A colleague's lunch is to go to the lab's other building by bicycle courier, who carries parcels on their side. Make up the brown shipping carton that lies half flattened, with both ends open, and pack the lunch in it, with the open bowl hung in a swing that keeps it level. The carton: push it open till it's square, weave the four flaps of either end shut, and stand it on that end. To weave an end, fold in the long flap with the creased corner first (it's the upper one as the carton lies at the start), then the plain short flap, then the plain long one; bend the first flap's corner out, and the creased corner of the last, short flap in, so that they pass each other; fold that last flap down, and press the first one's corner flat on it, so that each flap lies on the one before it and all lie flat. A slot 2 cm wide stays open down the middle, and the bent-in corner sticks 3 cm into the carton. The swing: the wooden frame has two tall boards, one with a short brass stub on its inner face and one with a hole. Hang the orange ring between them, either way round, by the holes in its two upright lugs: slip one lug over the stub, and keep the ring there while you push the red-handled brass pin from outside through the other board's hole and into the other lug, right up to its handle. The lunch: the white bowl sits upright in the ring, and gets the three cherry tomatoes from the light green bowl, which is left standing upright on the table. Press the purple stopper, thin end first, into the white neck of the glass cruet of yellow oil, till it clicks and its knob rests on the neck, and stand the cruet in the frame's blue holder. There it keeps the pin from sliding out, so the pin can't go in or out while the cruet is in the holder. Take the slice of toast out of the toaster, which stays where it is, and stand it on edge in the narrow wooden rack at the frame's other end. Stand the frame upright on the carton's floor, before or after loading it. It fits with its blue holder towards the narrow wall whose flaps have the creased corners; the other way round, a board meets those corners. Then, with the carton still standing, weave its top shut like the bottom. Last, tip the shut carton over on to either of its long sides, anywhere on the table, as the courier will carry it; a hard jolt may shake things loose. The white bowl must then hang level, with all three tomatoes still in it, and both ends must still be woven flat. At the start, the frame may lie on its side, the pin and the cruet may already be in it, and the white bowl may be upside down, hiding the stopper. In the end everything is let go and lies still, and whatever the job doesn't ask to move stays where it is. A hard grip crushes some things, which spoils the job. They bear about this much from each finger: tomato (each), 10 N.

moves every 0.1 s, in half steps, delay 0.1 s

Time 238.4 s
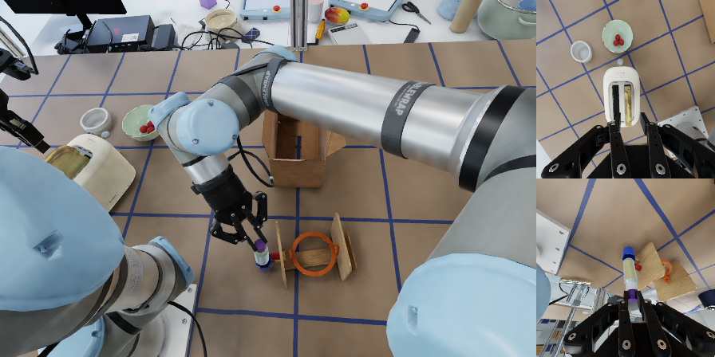C560 R484653297540577450578500563021 L365625348500600500589500454041

R500526500
R500528500
R500530500
R500524500
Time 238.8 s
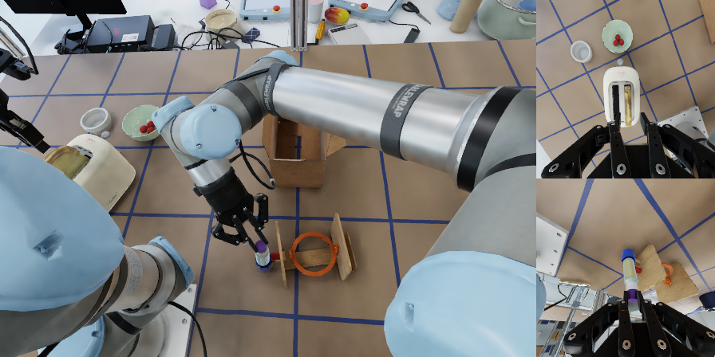C560 R484656297540577450578500563021 L365625348500600500589500454041

R500524500
R498522499
R498522499
R498520499
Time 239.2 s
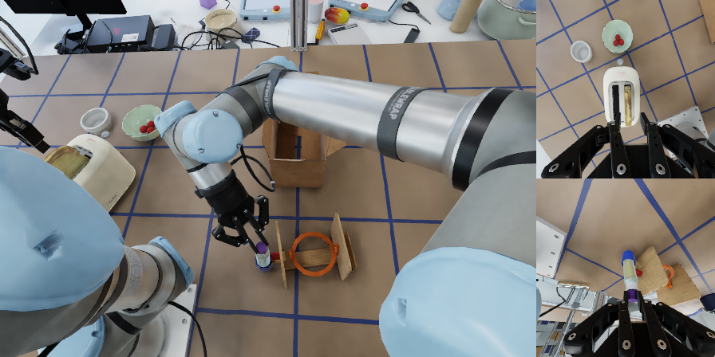C560 R484658298540577450578500563021 L365625348500600500589500454041

R497520497
R497518497
R497516497
R497516497
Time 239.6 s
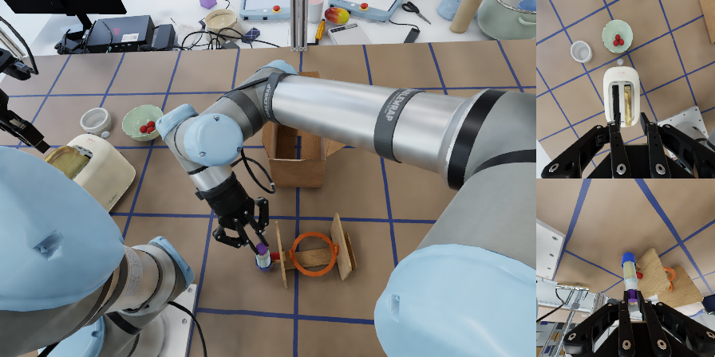C560 R484660297540577450578500563021 L365625348500600500589500454041

R497514497
R498514499
R498512499
R498512499
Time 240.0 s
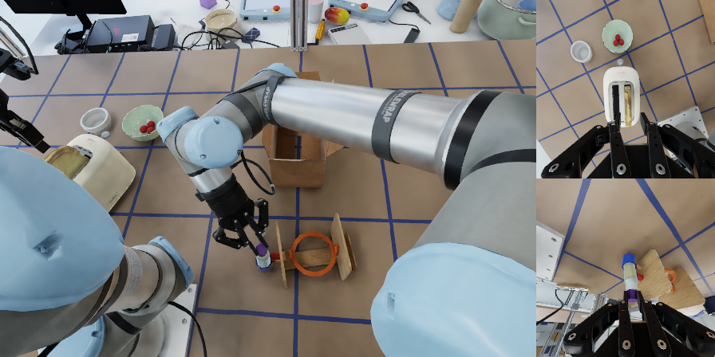C560 R484661297540577450578500563021 L365625348500600500589500454041

R498510499
R497510497
R497512497
R497512497
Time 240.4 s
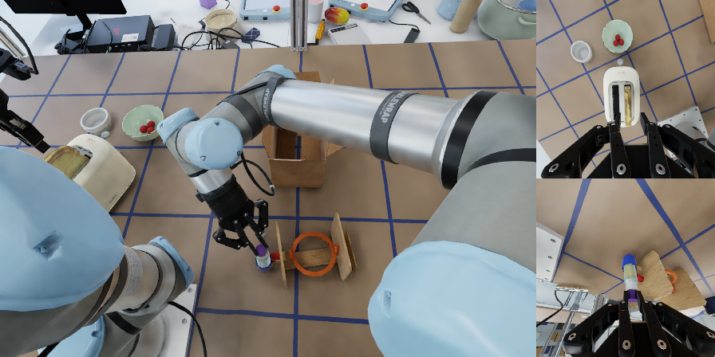C560 R484662297540577450578500563021 L365625348500600500589500454041

R497512497
R497512497
R498512499
R498510499
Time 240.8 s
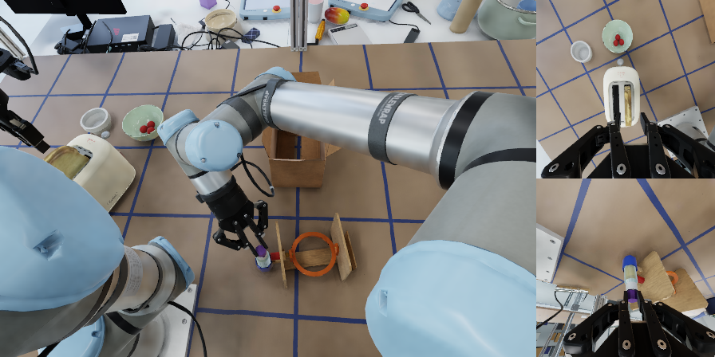C560 R484663297540577450578501563021 L365625348500600500589500454041

R499508498
R499506498
R499506498
R499504498
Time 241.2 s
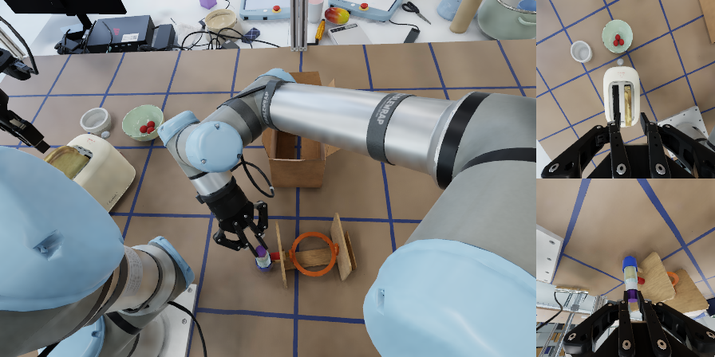C560 R483664297540577450578500563021 L365625348500600500589500454041

hold
hold
hold
R500500500500500500517
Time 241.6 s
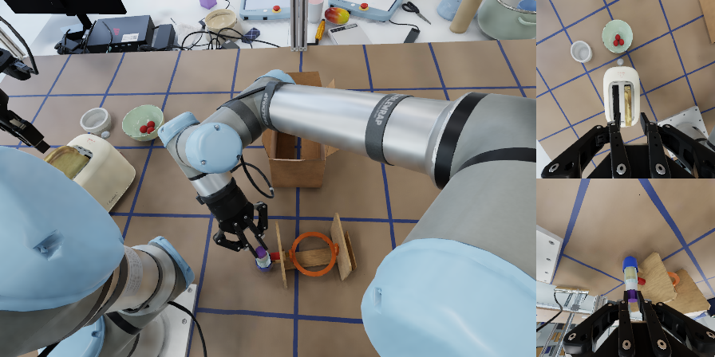C560 R483665297540577450578500563021 L365625348500600500589500454041

R500500500500500500517
R500500500500500500517
R500500500500500500517
R500500500500500500511
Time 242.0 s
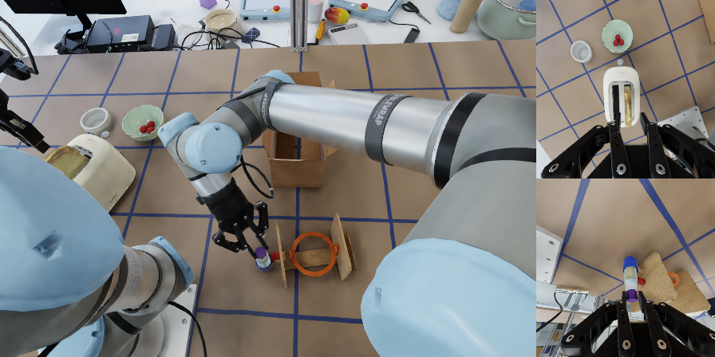C560 R483665297540576450578500563039 L365625348500600500589500454041

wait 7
R500488500
R500476500
R500476500
R498464501
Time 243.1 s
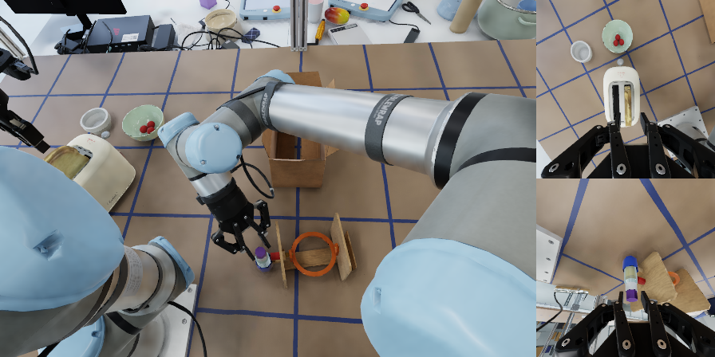C560 R484664297540576449578500563038 L365625348500600500589500454041

R498460501
R498454501
R498450501
R498448501
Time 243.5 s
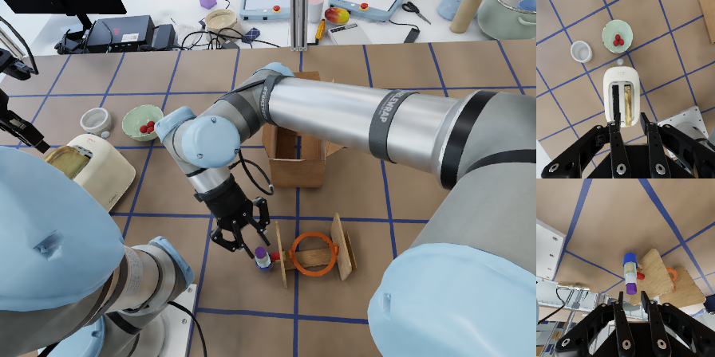C560 R483659297540576449578500563038 L365625348500600500589500454041

R498452501
R498452501
R498452501
R500450500
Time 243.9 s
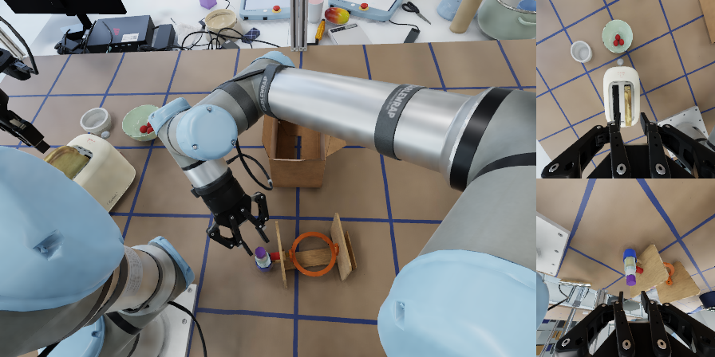C560 R483654297540576449578500563038 L365625348500600500589500454041

R500448500
R500446500
R498448501
R498460501
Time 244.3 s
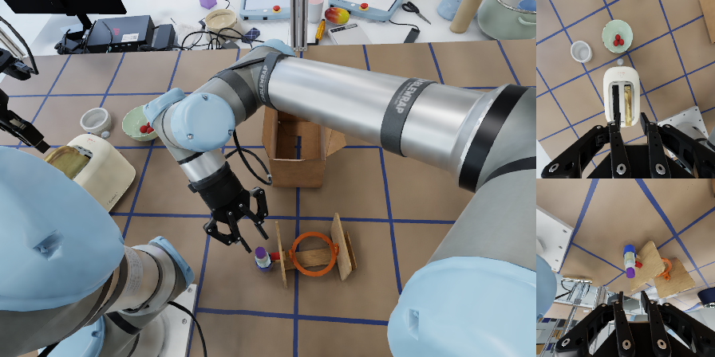C560 R483648297540576449578500563038 L365625348500600500589500454041

R498472501
R498482501
R500488500
R500492500
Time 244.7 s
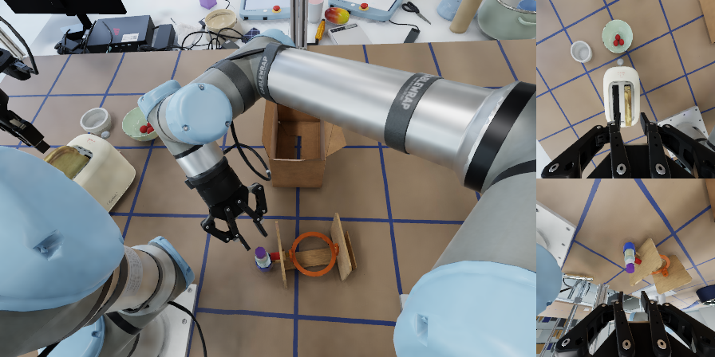C560 R483645297540576449578500563038 L365625348500600500589500454041

hold
hold
hold
hold
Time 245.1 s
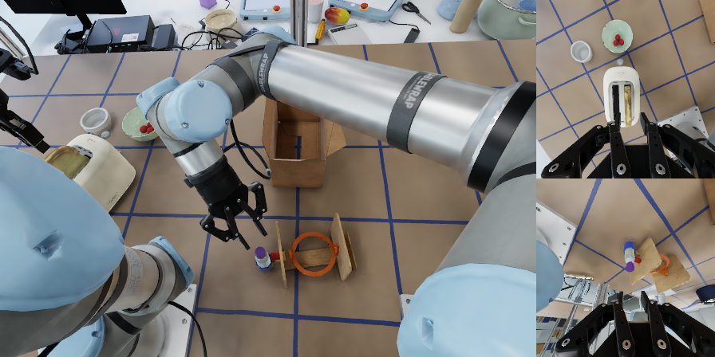C560 R483644297540577450578500563038 L365625348500600500589500454041

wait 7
R509498508501498502492 L498506501
R519496515503496503492 L498514501
R527492521504494507492 L496522501499498498500
R535488525505492509490 L496526499
R537488526505492511500 L494530500
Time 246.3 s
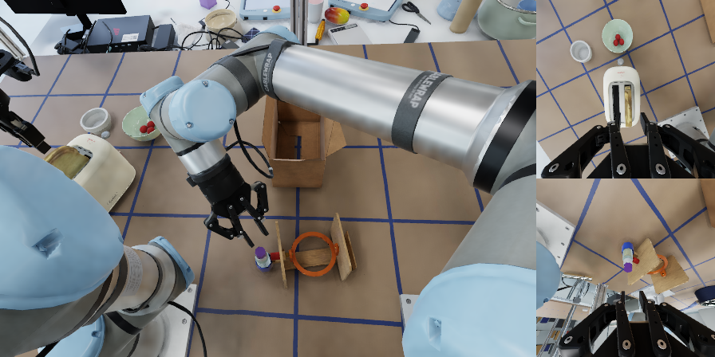C560 R486644299540578451577501564030 L365626348500600500589500454041

R540488528505492511500 L494530500502496499500
R540486528505492511500 L494532500
R535488527505492509500 L496528499
R535488527505492509495 L496526501
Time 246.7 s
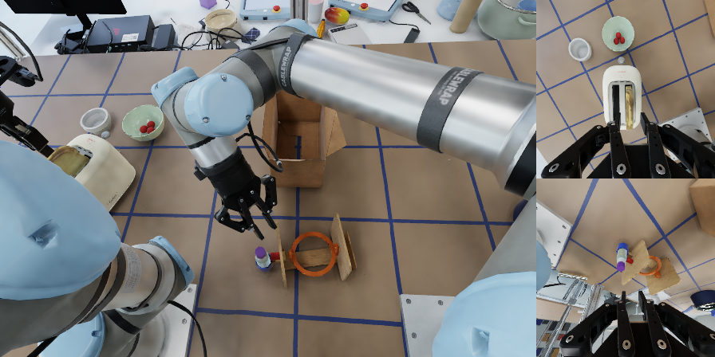C560 R490643302538580454575503566028 L364630348500600500589500455041

R535488527505492509495 L498524501
R537488526507492508495 L498522501
R540486528507492510490 L500522500
R540486528507492510500 L500522500
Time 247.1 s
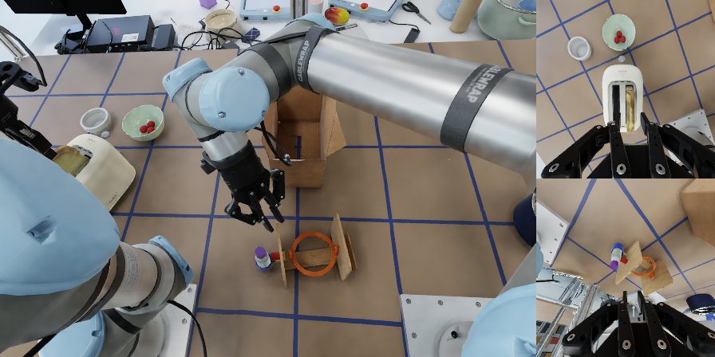C560 R494642305536583457572504569023 L364633348500600501589500455041

R540486528505492511500 L500522500
R540486528505490511500 L500522500
R535488525505492509504 L500520500
R535488525505492509496 L500516500
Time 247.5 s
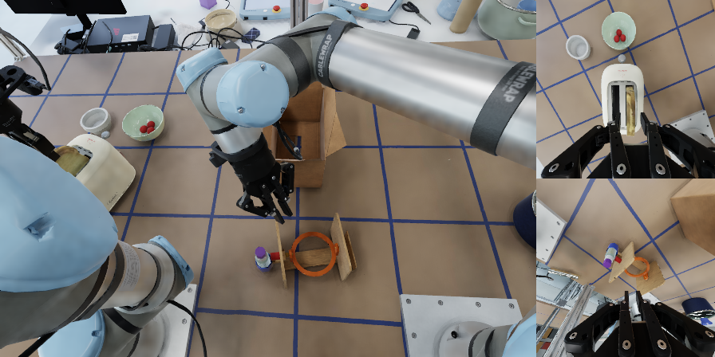C560 R499640308534585460570506572018 L364635348500600501589500455041

R535488527505492509500 L500510500
R537486526505492509500 L500508500
R540486528505492509493 L500504500
R540486528505492511500
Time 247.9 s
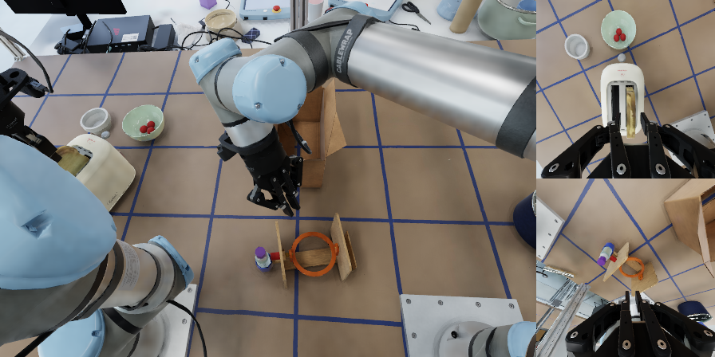C560 R503639311532587463567507574014 L364636348500600501589500455041

R540486528507492510500 L500504500
R540486528507490510500
R535488525507492508500
R537488526505492509492
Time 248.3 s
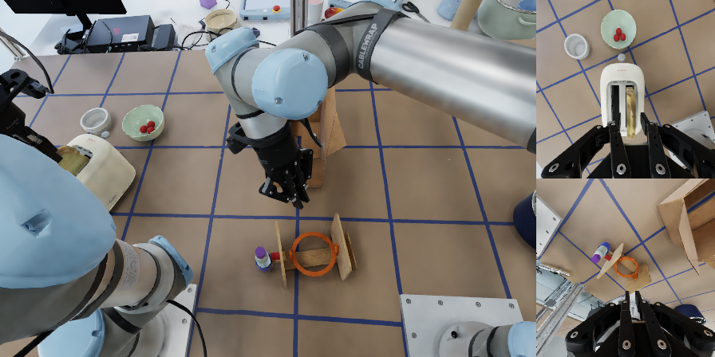C560 R508638315530589466564508576015 L364637348500600501589500455041

R537488526505492509492
R537488526505492509492
R538488528505492509490
R540486528505492511500 L500502500
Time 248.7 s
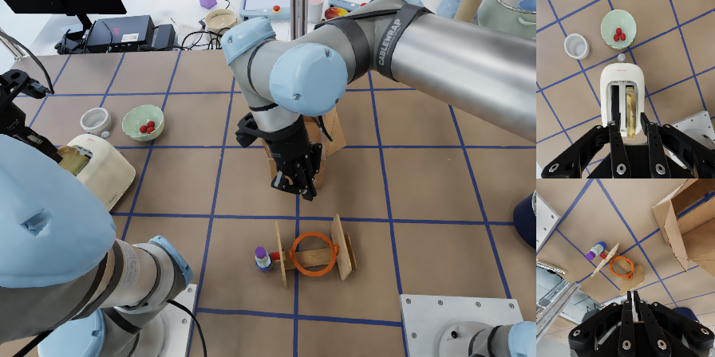C560 R512636318528591468561509579007 L364637348500600501589500455041

R540486528505492511500
R540486528505490511500
R535488525505492509500
R535488525507492508500
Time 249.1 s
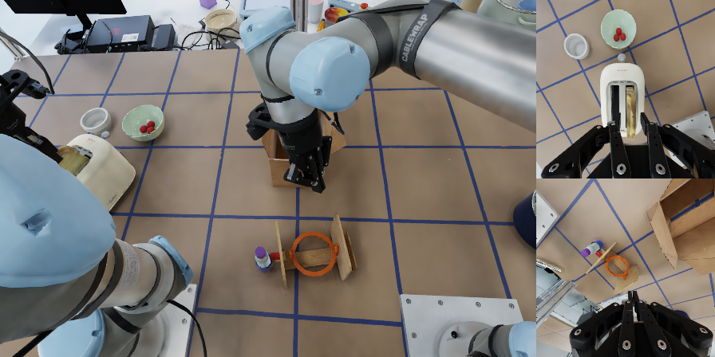C560 R517635321525593471558510581005 L364637348500600501589500455041

R537488526507492508500
R537488526507492508490
R540488528505492509495
R540486528505492511495
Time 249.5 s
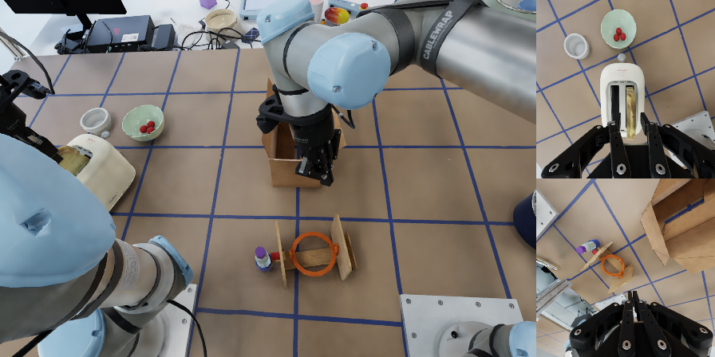C560 R521634324522594474555510583005 L364637348500600501589500455041

R540486528505492511495
R540486528505490511500
R535488525505492509500
R535488525505492509500
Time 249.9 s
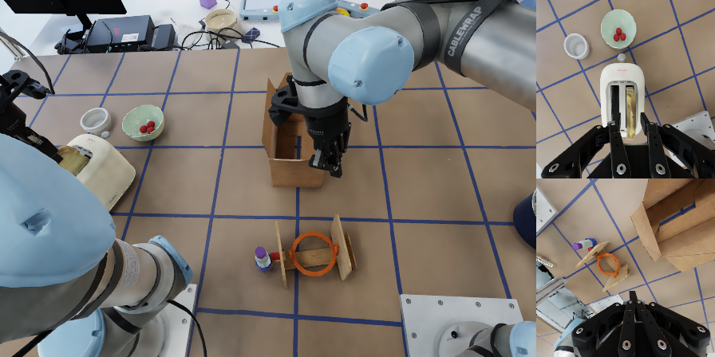C560 R526632327519595477552510585000 L364637348500600501589500455041

R535488525505492509500
R537488526507492508500
R538488528507492510500
R540488528507492510500
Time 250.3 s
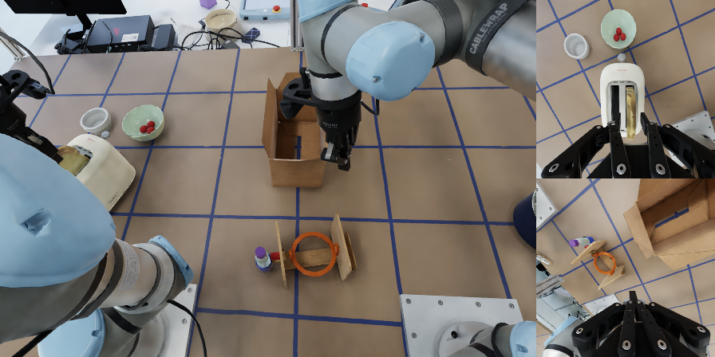C560 R530631330516596479548510587000 L364637348500600501589500455041

R540488528505492511500
R540488528505492511500
R535490525505492509500
R535490525505492509500
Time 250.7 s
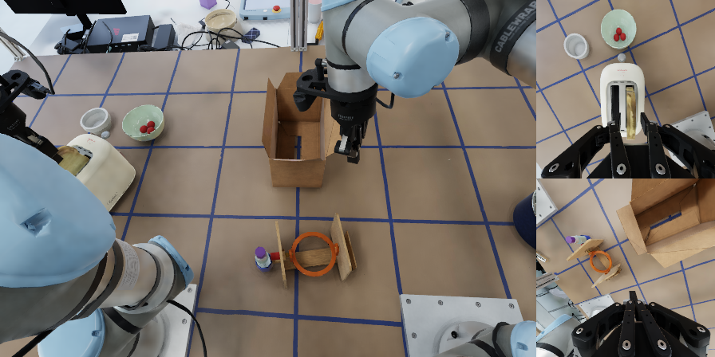C560 R535630334513598482545510589000 L364637348500600501589500455041

R537490525505492509500
R537488526505492509500
R540488528505492509500
R540488528507492508500
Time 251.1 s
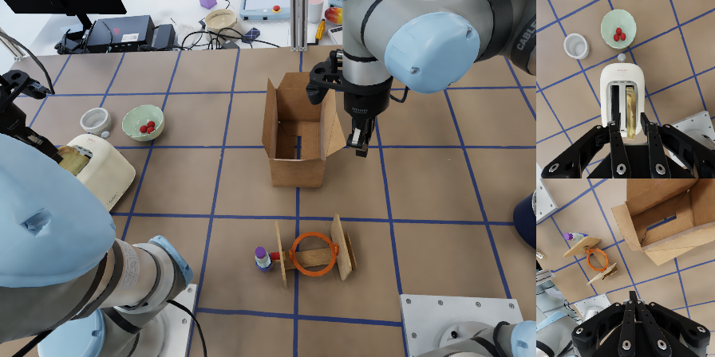C560 R539629337510598484542510590000 L364637348500600501589500455041

R540488528507490510500
R540488528507490510500
R535488525505492509500
R535488525505492509500
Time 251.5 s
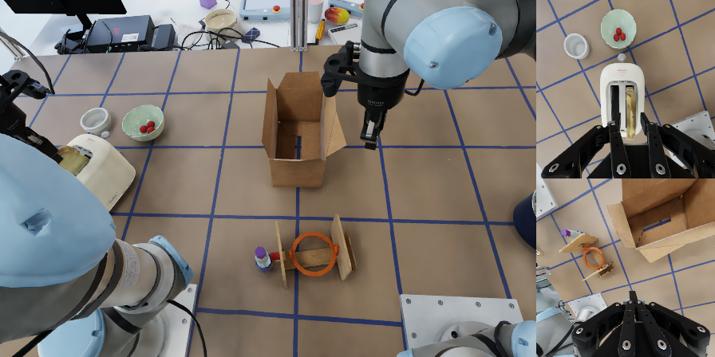C560 R544628340506599487538510592000 L364637348500600501589500455041

R535488525505492509500
R537488526505492509500
R538488528505492511500
R540488528505492511500
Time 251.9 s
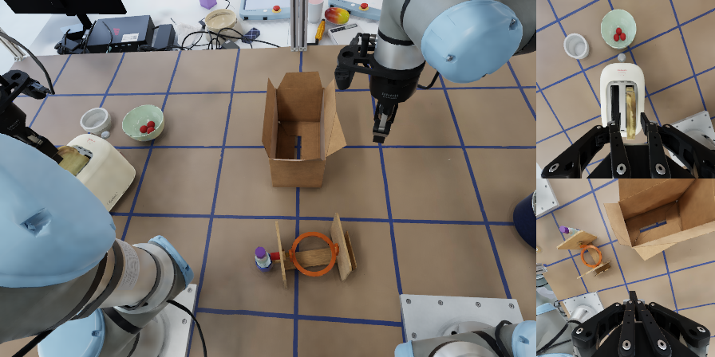C560 R548627343503599489534509593000 L364637348500600501589500455041

R540488528505492511500
R540488528507492510500
R535490525507492508500
R535490525507492508500
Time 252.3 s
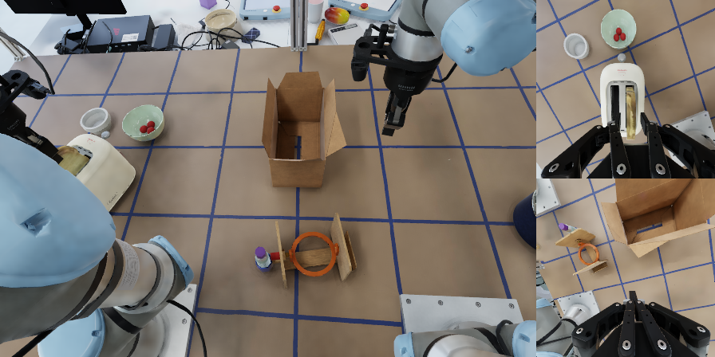C560 R553625347499600491531509595000 L364637348500600501589500455041

R535490525505492509500
R537488526505492509500
R539488526505492509500
R540486528507492508500
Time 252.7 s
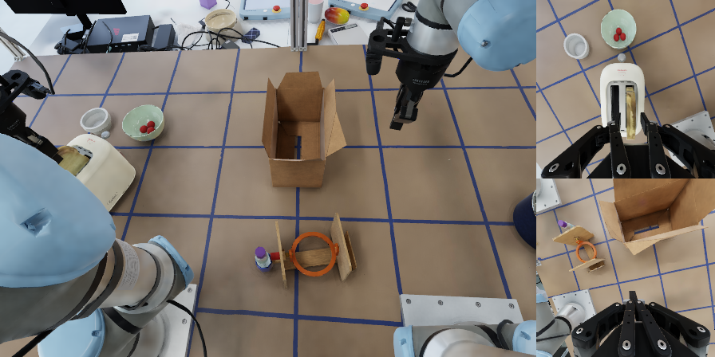C560 R557625349495600493528508596000 L364637348500600501589500455041

R540486530507492510500
R540486530507490510500
R535486527507492508500
R535486527505492509500
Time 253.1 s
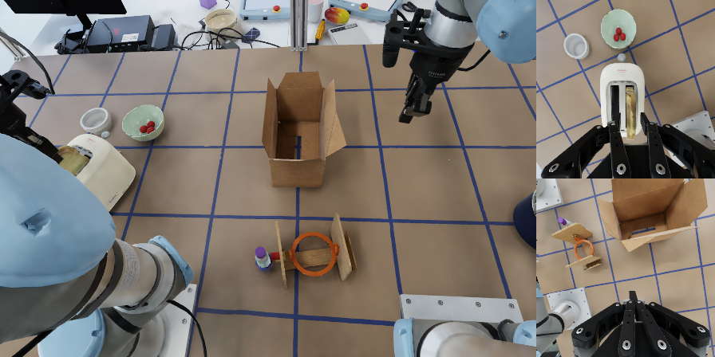C560 R562624353492600495524507597000 L364637348500600501589500455041

R535486527505492509500
R538486528505492509500
R538488528505492509500
R540488528505492511500
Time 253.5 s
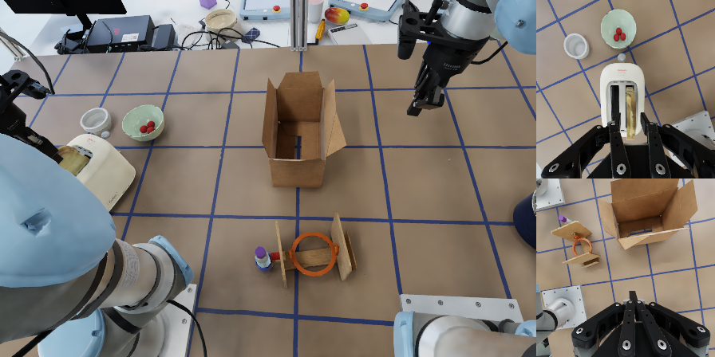C560 R566622356488599497520506598000 L364637348500600501589500455041

R540488528505492511500
R540488528505492511500
R535488527505492509500
R535488527505492509500
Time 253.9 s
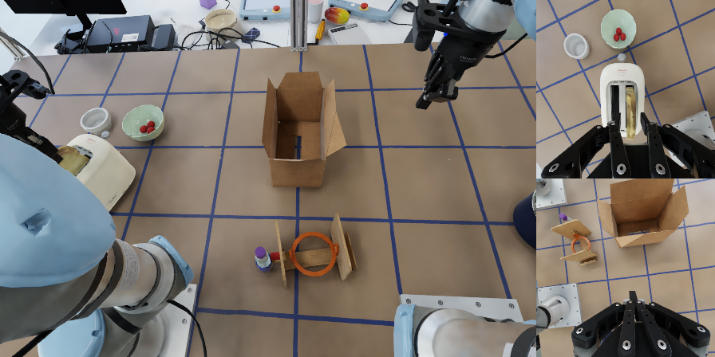C560 R571621359484599498517505598000 L364637348500600501589500455041

R535488527507492508500
R537488526507492508500
R540488528507492508500
R540488528505492509500
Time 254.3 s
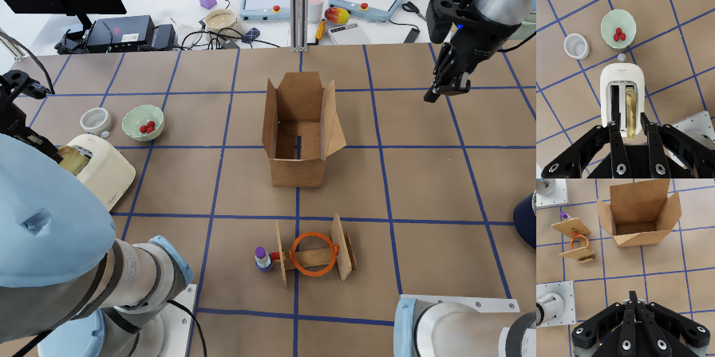C560 R575620362480598500514503599000 L364637348500600501589500455041

R540488528505490511500
R540488528505490511500
R535490525505492509500
R527492519504494507500 L500500500500500500460
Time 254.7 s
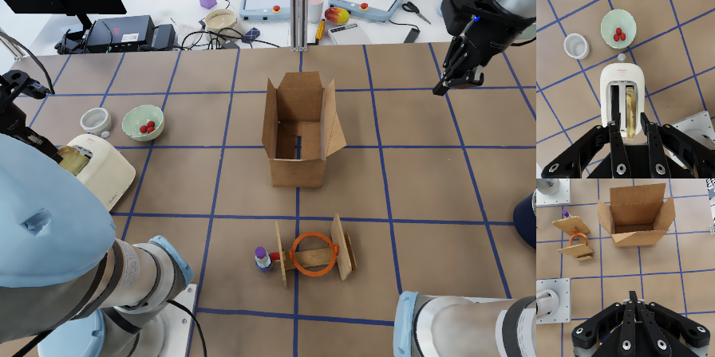C560 R580618365476597501510501600000 L364637348500600501589500455041

R517494514 L500500500500500500460
R509496508 L500500500500500500460
R506496505
R503498503 L500500500500500500467
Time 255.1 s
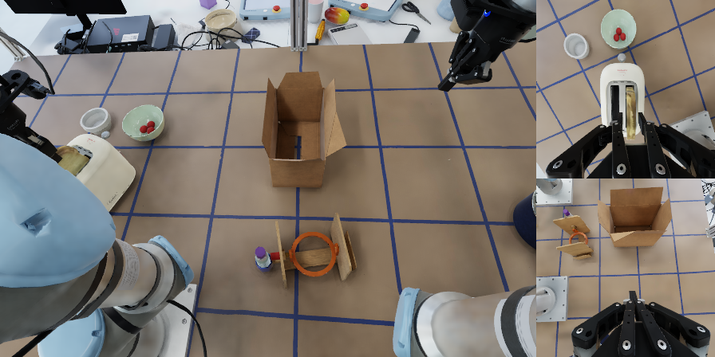C560 R582618367474597502508500600000 L364637348500600501589500455019

L500500500500500500481
L500500500500500500492
L500500500500500500492
L500500500500500500492
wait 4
L500496500
L500492500
L500480500
L500470500
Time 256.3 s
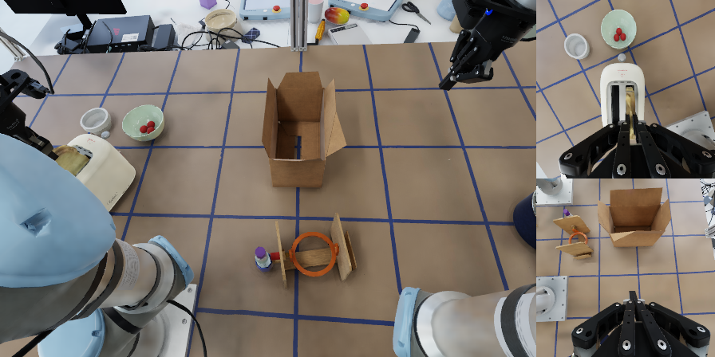C560 R582618367474597502508500600000 L364637348500600501589500455009

L500460500
L500456500
L502458499
L502458499
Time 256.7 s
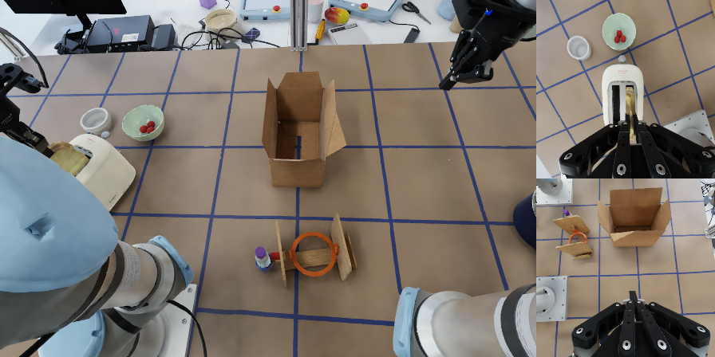C560 R582618367474597502508500600000 L364632348500600501589500455009

L501460498
L499460498
L499462498
L500464500
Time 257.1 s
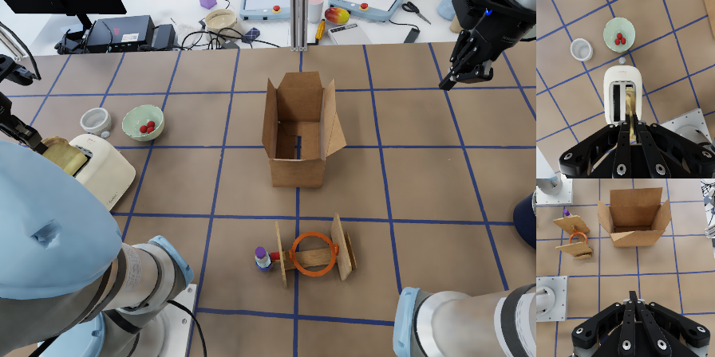C560 R582618367474597502508500600000 L364627348500600501589500455009

L500468500
L500474500
L500476500
L502478499
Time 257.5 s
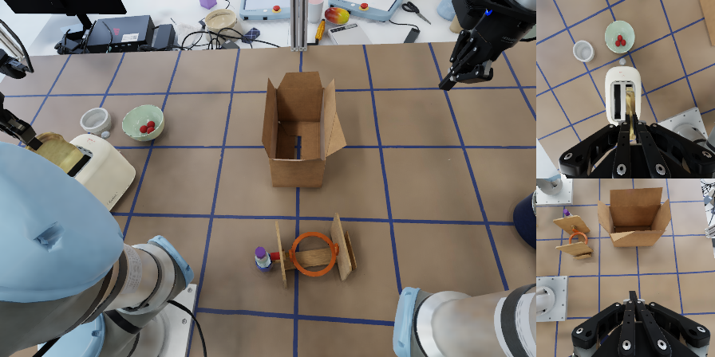C560 R582618367474597502508500600000 L364623348500600501589500455009

L501478498
L501480498
L499482498
L500484500
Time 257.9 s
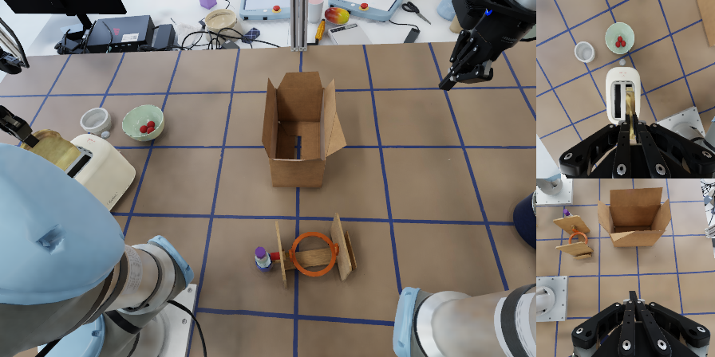C560 R582618367474597502508500600000 L364621348500600501589500455009

L500486500
L500486500
L500488500
L500488500
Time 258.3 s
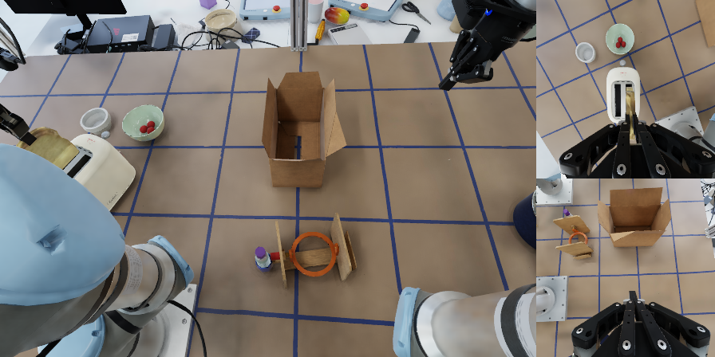C560 R582618367474597502508500600000 L364619348500600501589500455009

L500490500
L499490498
L501492498
L501492498
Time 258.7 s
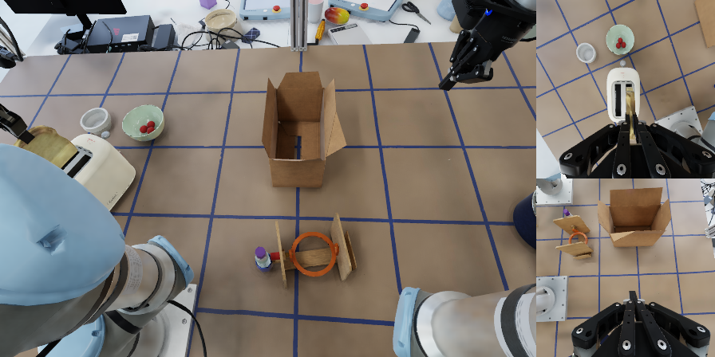C560 R582618367474597502508500600000 L364618348500600501589500455009

L499492498
L500492500
L500492500
L500490500
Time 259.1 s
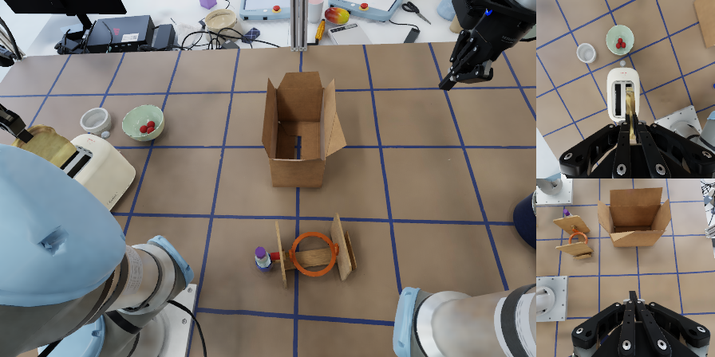C560 R582618367474597502508500600000 L364617348500600501589500455009

L500492500
L500492500
L500494500
L500496500
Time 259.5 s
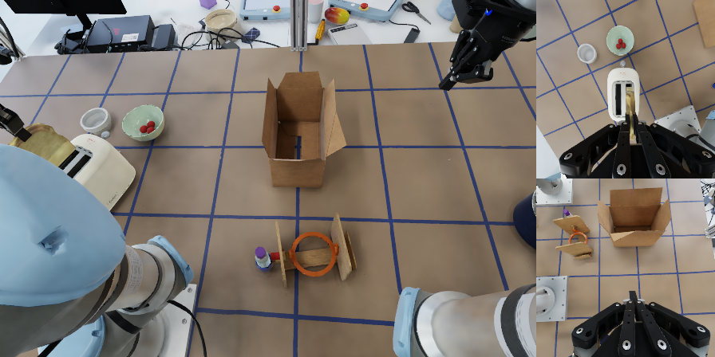C560 R582618367474597502508500600000 L364616348500600501589500455009

L502498499
L501500498
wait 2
L511502495500498500492
L522502491500496500492
L533502486
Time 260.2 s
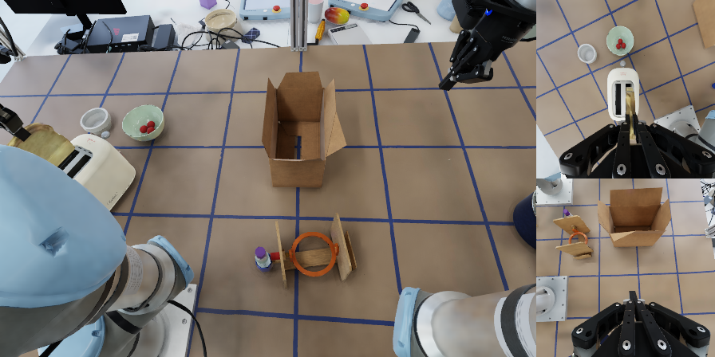C560 R582618367474597502508500600000 L364616348500600501590500456009

L541502484500494500492
L543502483498494501492
L544502481498494501492
L546504480500494500492
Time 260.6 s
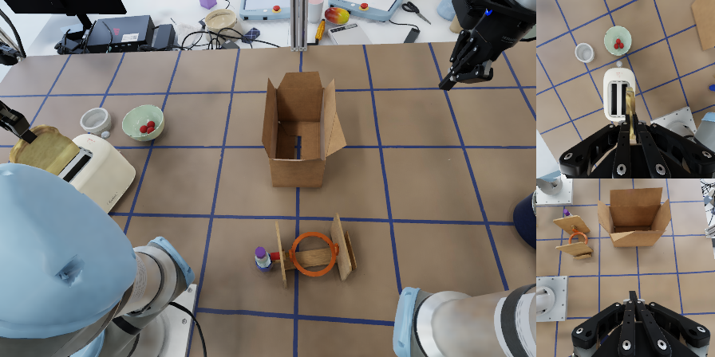C560 R582618367474597502508500600000 L369616346500600500591500458009

L544504481500494500492
L545504482500494500492
L545502482499494498492
L545502482499494498492
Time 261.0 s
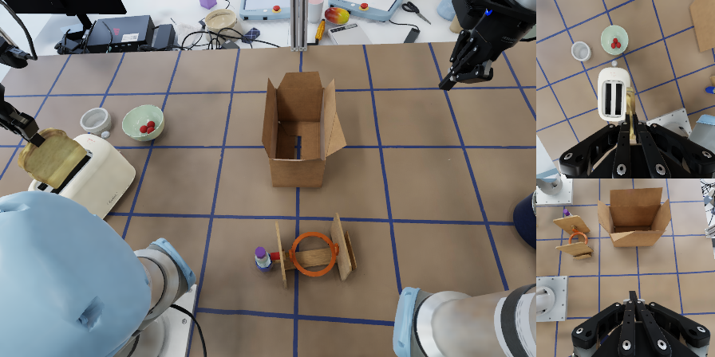C560 R582618367474597502508500600000 L374616343500600500592500460009

L547502482500494500492
L547502482500494500492
L547502482500494500492
L546502480500494500492
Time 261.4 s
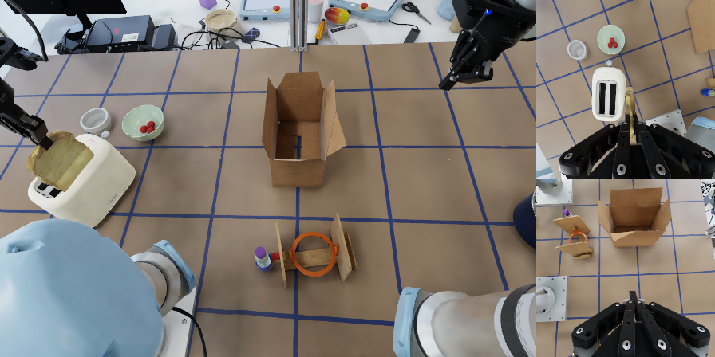C560 R582618367474597502508500600000 L380616341500600500593500463009

L544504481500494500492
L544504481500494500492
L544504481500494500492
L547502482500494500492
